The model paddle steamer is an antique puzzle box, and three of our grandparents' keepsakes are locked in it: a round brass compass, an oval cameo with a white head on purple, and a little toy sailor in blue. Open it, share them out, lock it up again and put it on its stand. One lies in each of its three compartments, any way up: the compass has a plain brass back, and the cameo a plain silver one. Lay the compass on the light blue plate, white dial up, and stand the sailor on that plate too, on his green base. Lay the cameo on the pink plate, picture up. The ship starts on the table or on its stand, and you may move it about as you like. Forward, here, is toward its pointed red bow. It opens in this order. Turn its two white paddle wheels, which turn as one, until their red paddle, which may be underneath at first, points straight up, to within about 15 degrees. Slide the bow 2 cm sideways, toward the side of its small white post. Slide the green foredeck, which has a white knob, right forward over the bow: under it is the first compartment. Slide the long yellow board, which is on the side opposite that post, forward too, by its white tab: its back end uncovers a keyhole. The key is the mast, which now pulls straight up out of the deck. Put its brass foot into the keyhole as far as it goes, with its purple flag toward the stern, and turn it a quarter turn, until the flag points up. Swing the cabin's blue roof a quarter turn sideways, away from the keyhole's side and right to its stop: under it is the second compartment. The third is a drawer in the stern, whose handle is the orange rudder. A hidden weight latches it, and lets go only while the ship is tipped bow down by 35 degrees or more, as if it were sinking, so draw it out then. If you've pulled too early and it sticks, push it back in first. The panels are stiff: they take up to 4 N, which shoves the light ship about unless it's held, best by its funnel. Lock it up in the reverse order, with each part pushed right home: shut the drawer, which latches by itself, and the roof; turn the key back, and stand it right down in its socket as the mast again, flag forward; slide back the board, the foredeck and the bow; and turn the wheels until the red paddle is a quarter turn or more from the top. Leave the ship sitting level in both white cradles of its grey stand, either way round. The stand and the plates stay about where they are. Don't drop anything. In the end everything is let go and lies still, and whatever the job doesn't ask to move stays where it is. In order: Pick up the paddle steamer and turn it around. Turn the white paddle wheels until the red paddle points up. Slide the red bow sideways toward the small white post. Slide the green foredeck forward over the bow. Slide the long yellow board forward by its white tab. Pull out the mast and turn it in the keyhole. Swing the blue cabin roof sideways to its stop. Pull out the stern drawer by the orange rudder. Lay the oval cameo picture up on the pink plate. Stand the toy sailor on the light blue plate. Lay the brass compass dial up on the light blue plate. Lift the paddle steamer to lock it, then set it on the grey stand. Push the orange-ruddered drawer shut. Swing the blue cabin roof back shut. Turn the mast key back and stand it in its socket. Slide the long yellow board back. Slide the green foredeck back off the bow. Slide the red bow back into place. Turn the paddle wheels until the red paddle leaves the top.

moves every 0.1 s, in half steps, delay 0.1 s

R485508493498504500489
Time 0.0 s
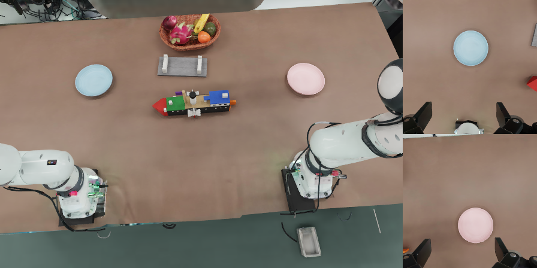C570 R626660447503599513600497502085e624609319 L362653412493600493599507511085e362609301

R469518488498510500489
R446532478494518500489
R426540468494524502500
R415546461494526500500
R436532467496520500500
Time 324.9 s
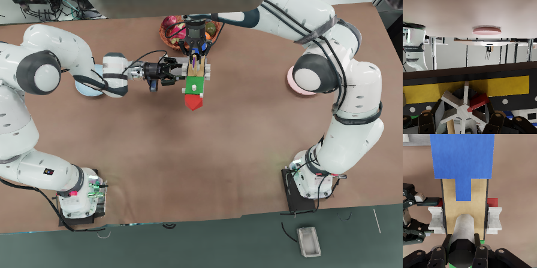C570 R493710406499593463600500496031e584633353 L482725408600498497503521598057e378632346

L500500494411506505500
L500500496444506504500
L500500496470506504500
L500502496488506503500
L500502496494506504500
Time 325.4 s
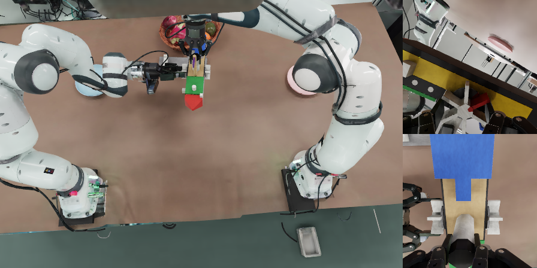C570 R493710406499593463600500496031e584633353 L482725408600497497504556583057e377632346

L502502496498504502500
L502500498
hold
hold
L502502502
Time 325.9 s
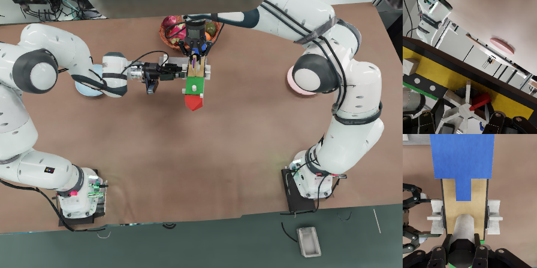C570 R493710406499593462600499496031e584633353 L482725407600498495505557582057e376632346

L504502502
L504502502
L502502502
hold
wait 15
L482500501500500500524
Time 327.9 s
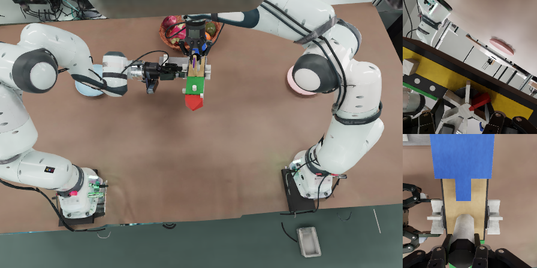C570 R494710406499593463600499496031e584633353 L482725407600498495505557582057e376632347

L464500501500500500524
L436500501500502500524
L412498499500502500512
L396492496
L414488491
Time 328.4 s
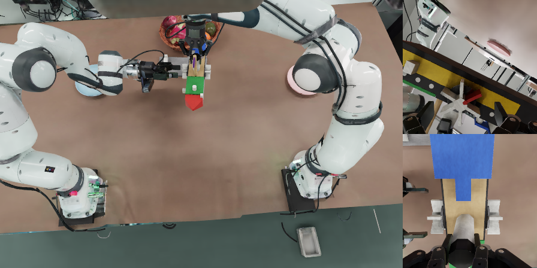C570 R494710406499593463600499496031e584633353 L473727410600500495504556583081e374632347

L415482487498500500500
L415476485500498504500
L405470484500498506500
L419468484500498506500
R496502504500504500490 L417458487499496514500
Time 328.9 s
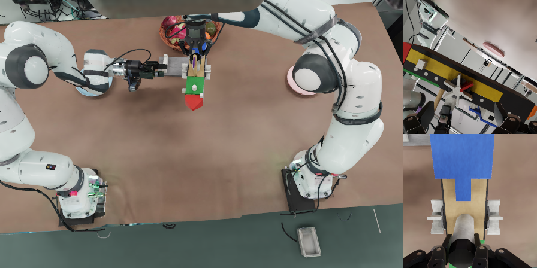C570 R494710406499593463600499496031e584633353 L457728412600502496502556583081e368629345

R493502508502510502490 L417454489500492524500
R491502511502512502490 L418452492500490528500
R484504519502526502490 L412448495501488536500
R480506525500536504490 L408446495503486540500
R478508522500536504490 L420454492501488536500
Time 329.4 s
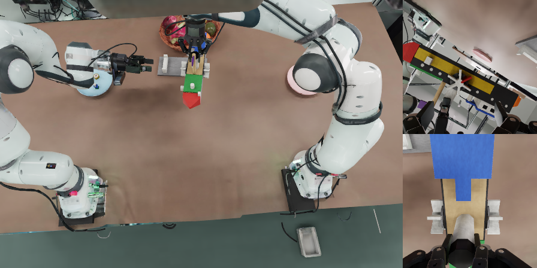C570 R492710410495594466599501489031e584633353 L443723416598519501488555583081e365622335

R474508524500542506490 L418454492501486536500
R472506526498546506490 L416456491501486538500
R472504522498542506490 L427466490501488534500
R474504524498542506490 L422462492501486534500
R470504526500546506490 L416460493503486536500
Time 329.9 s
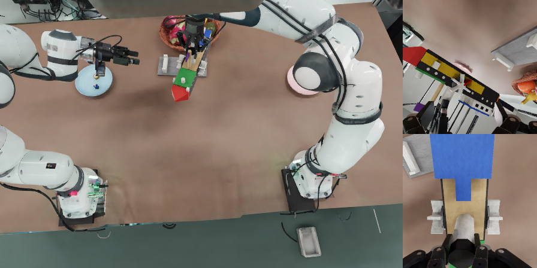C570 R488711416486595471594504466031e584633354 L430716420591541509470549582081e363614320

R472504522500542506490 L426466492501488532500
R470504522500544506490 L420462494501486534500
R470504524500546506490 L416462495501486538500
R472502520500540506490 L426468494501488534500
R472502522500542504490 L422464496503486534500
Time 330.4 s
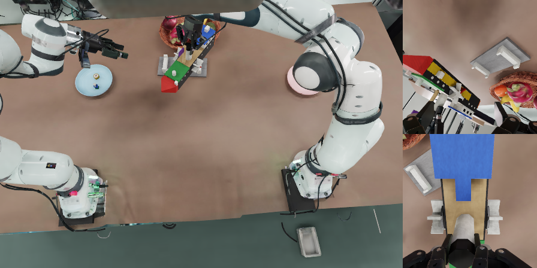C570 R483713423476595478583508445031e584633354 L416710423577561516453539579081e362610309

R470502524502546504490 L418464498503486536500
R472502520502540504490 L430470494501488532500
R468504526502544504490 L442472491502490526500
R466506529502550504490 L452476492502492522500
R461506539504556504490 L469486490501494516500
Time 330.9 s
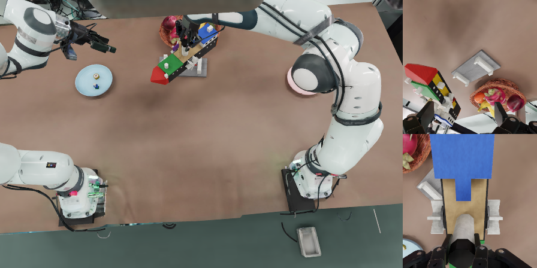C570 R479713430471595488567511426031e583633353 L404705426563574522441528576081e362609302

R458508543506560504490 L481494488499496510500
R456512547506560502490 L491498485
R456516551506560500490 L495500486
R456526555508560499490 L497500486
R455530563510560497490 L497498486
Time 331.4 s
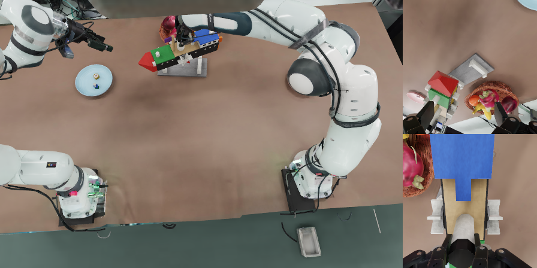C570 R474713437467594502536515408031e580634351 L402704426560576522439526575081e362609300

R453550564510556497490 L497498486
R451566562510552497490 L497498488
R454568555510542497490 L497498488
R460570547510532497490 L497500492
R465560539510524497490 L498500496
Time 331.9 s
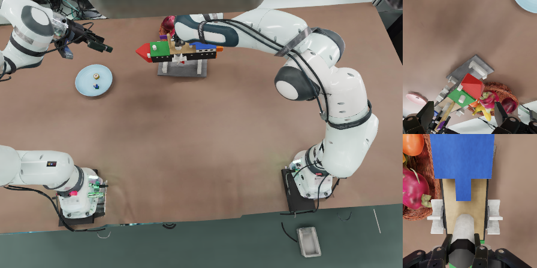C570 R469724444471595514507517402031e573640352 L401704424560577523439525575081e362609298

R471550532508518497490
R476538528508514497490
R478530524508512497490 L502502504
R480522523508510497490 L502502504
R480520519506508496490 L502502504
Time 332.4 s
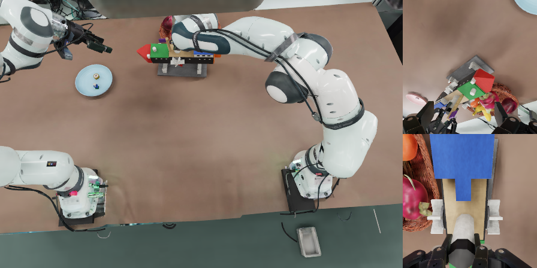C570 R467732447473595517500518402031e569646353 L401704424559577523439525575081e362609297

R481518515506506498490
R483520515506504498490
R483522513506504498490
R483520513506504498490
R483514511506504498490
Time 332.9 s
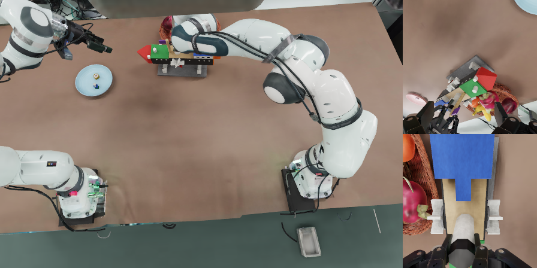C570 R467735448473595518499518402031e568648353 L401704424559577523439525575081e362609297

R483508511506504498490
R483504511506504498490
R485502511506504498490
R485502511506504498490
R485504509506502498490
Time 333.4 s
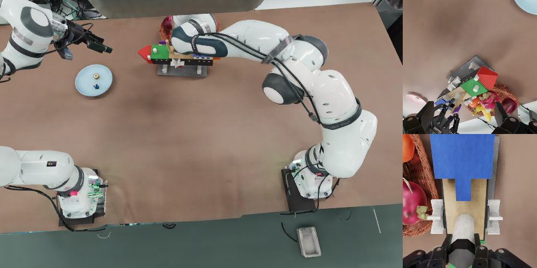C570 R467736448474595519498519402031e567649353 L401704424559577523439525575081e362609298

R487504507
R492504505
R500502504
R504500504
R506498502
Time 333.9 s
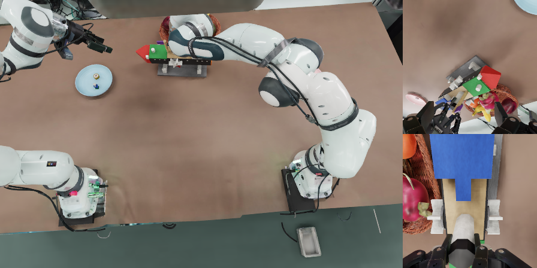C570 R464737449475594522498522402031e566651353 L401704424559577523439525575081e362609298

R504496500
R502496498
R502498496
R502498496
R502498496
R502512496
R502526494
R502538494
R502550494
R500548496
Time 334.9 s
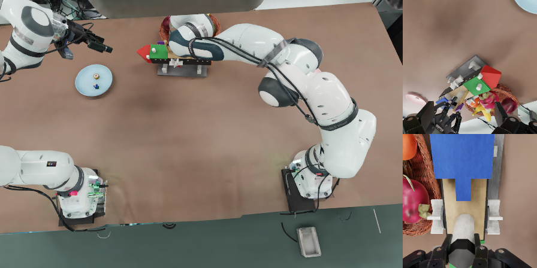C570 R465739449475594522498522402031e565652353 L401704424559577523439525575081e362609298

R500542494
R498528494
R498516494
R499508488
R497504484
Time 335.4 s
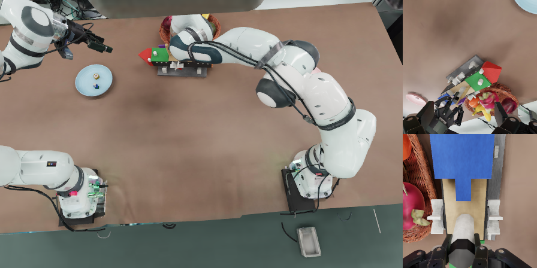C570 R465744450476594522498522403031e564654354 L401704424559577523439525575081e362609298

R498504476
R499506466
R501506464
R503504464
R506500472492500501490
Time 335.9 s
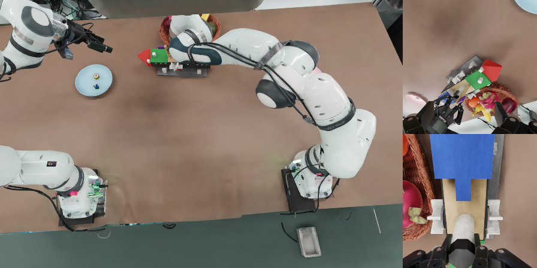C570 R464744448475594522498523403031e564654353 L401704424559577523439525575081e362609298

R510500481488500501490
R513504493480500500490
R512506501472500502490
R508504503474500502490
R497508510476498504490
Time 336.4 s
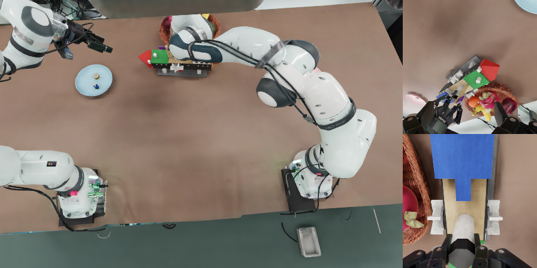C570 R466744448476596516496515401031e565655355 L401704424559577523439525575081e362609298

R489512509477496506490
R481516507477494506490
R479516506479494506490
R479518508479494506490
R479522508485494507490
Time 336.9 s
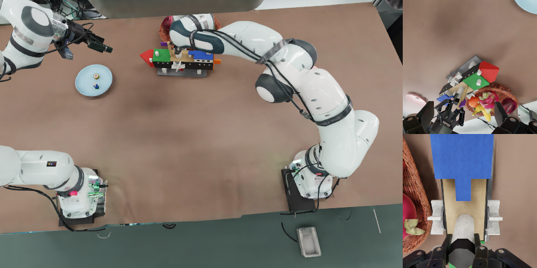C570 R468744451477597506496505400031e566661361 L401704424559577523439525575081e362609298

R481522507489494507490
R482518503493494508490
R484512501493494508490
R484510499495496508490
R484510497495496508490
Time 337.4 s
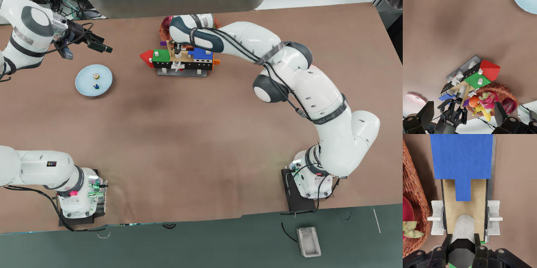C570 R467746452476597503496502400031e566666364 L401704424559577523439525575081e362609298

R486508497496496506490
R486508497495496508490
R486508497496496506490
R490508495496496504490
R492508495
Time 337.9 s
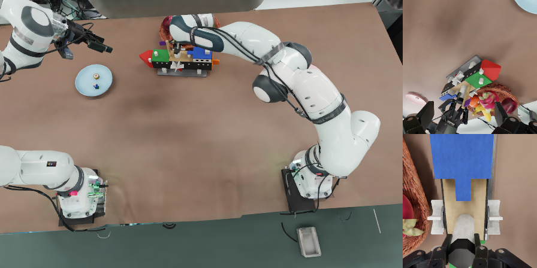C570 R466746453474597502497501400031e566668364 L401704424559577523439525575081e362609298

R494508494
R496508494
R498508494
R500508494
R502508494
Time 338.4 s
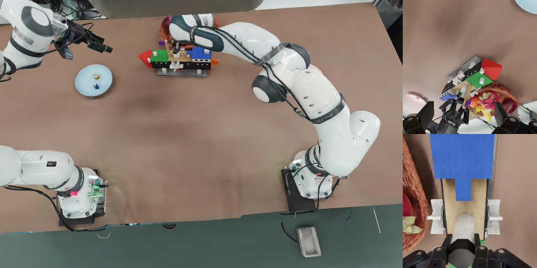C570 R465746453473596501498501400031e566669365 L401704424559577522439525575081e362609298

R502508494
R502506496500500500530
R502502498500500500530
R502502498500500500530
R502502500500500500523
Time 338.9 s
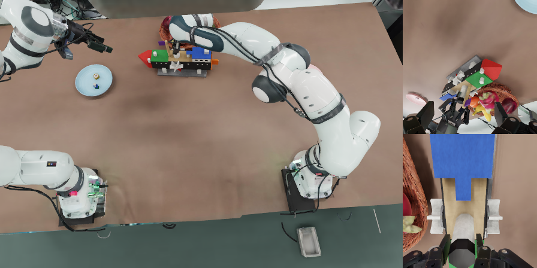C570 R464746452473596500499500400049e566669365 L401704424559577522439525575081e362609298

R510478503500502500511
R516456505
R528410506
R540370505
R542338501
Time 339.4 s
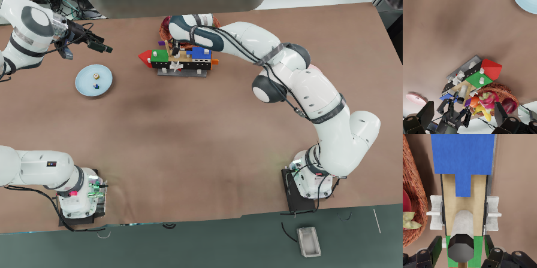C570 R464741452471596501500501400060e566667365 L401704424559577522439525575081e362609298

R542322497498504496500
R536350497498504494500
R528386498500506494500
R522438504500508494500e508486499
R517476507500510494500
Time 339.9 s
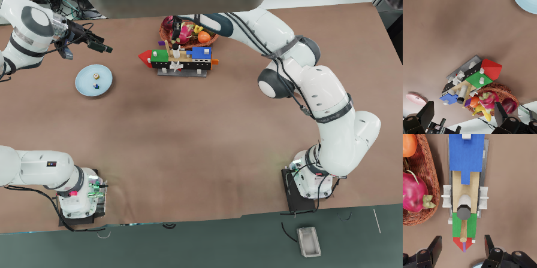C570 R467715451471596499503500400060e569660364 L401704424559577522439525575081e362609298

R519494510500512494500
R517498511500512494500
R517498511500512494500
R515494511502512494500
R515494509502510496500e502488496
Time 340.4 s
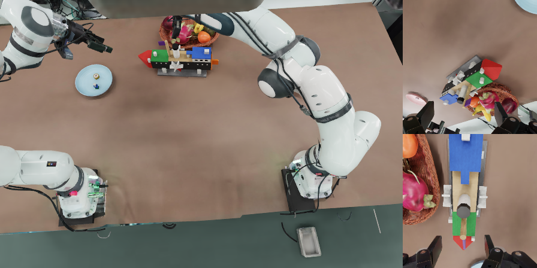C570 R468715451472596499501500400060e569661365 L401704424559577522439525575081e362609298

R512494505502506496500
R510496503
R508494503
R506494500
R506494498
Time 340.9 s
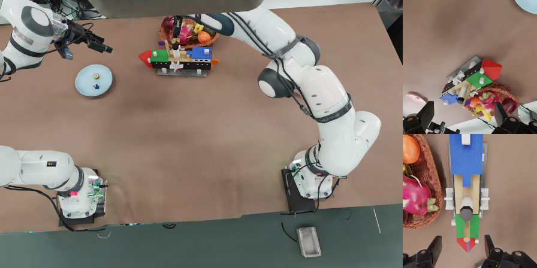C570 R468715452473596501498500400060e569661365 L401704424559577522439525575081e362609298

R504498496
R502500496
R502504494
R500506494
R500504494
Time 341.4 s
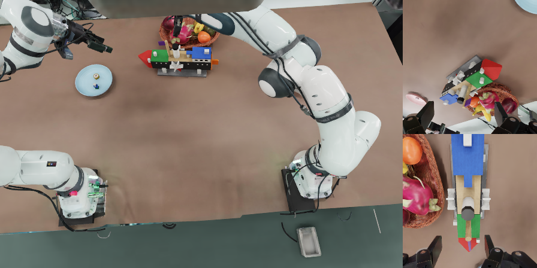C570 R469714453473596501498501400060e569660364 L401704424559577522439525575081e362609298

R500502496
hold
hold
R498498502
R496500502
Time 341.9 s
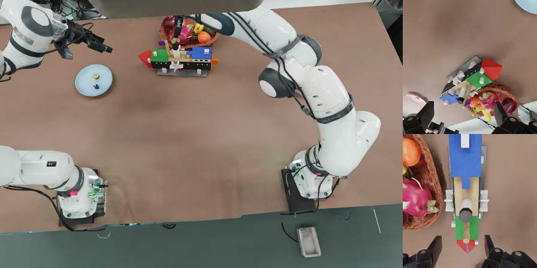C570 R469714452474597501498500400060e569659364 L401704424559577522439525575081e362609298

R496500502
hold
hold
hold
hold
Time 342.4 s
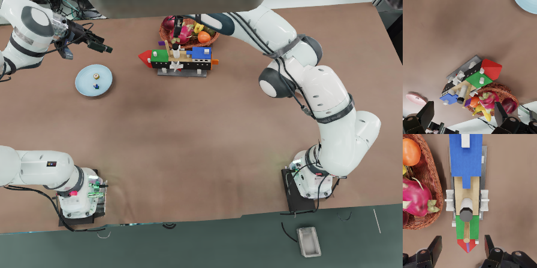C570 R469714452474596501498501400060e569659364 L401704424559577522439525575081e362609298

hold
hold
hold
hold
hold
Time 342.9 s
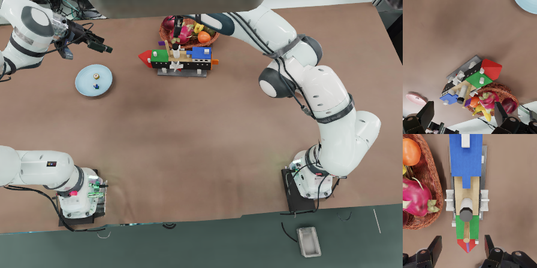C570 R469714452474596501498501400060e569659364 L401704424559577522439525575081e362609298

hold
hold
hold
hold
hold
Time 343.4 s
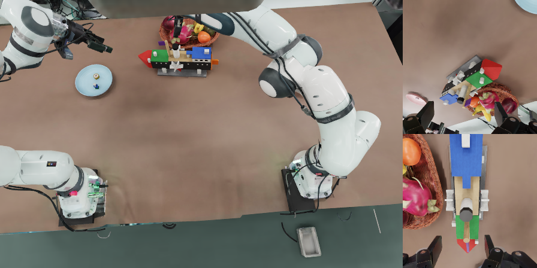C570 R469714452474596501498501400060e569659364 L401704424559577522439525575081e362609298

done
